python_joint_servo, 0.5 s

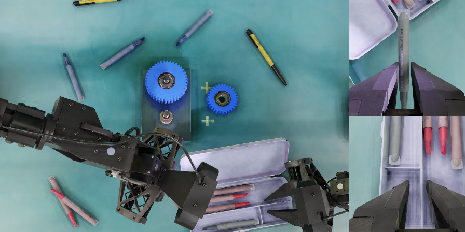R joints 49 4 63 62 -28 -29, -173 -204 16, -13 67 -73, 98 19 -1, 16. L joints -15 17 8 -5 47 14, -132 9 90, -14 -27 -95, -90 43 1, 10. Camera -160 5 804, 21 -2 -98, 0 -100 2
right.servo_j([0.849, 0.063, 1.108, 1.078, -0.485, -0.500])
right.gripper.move(0.016)
left.servo_j([-0.258, 0.292, 0.145, -0.091, 0.819, 0.239])
left.gripper.move(0.010)

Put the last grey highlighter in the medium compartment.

right.servo_j([0.843, 0.069, 1.111, 1.080, -0.481, -0.494])
left.servo_j([-0.320, 0.503, -0.194, 0.044, 0.953, -0.153])
left.gripper.move(0.000)
